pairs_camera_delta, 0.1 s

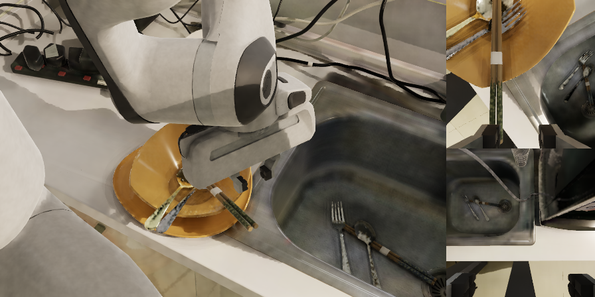R 448 66 458, 1 63 77, 86 39 -32, 78. L 45 43 767, 12 80 58, 86 -37 34, 32. Camera 733, 1 -67 -74

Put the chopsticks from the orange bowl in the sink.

L: position x=-20 y=+5 z=-7 rotation rx=+0.7 ry=-0.3 rz=+0.0 grip=+1
